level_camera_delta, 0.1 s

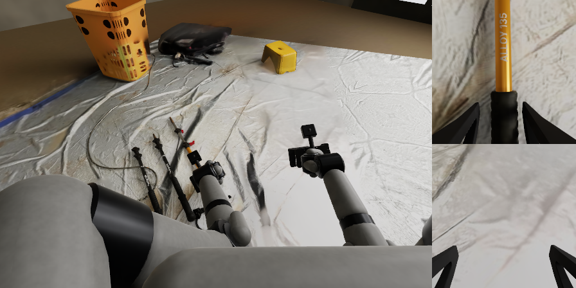R 335 606 539, 12 64 76, 98 -20 1, 89. L -44 716 493, -7 85 53, 87 -20 44, 43. Base. Camera 738, 0 72 70, 100 0 0

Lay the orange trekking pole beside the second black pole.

R500500500500500500500 L499498502500500500502 B500500500
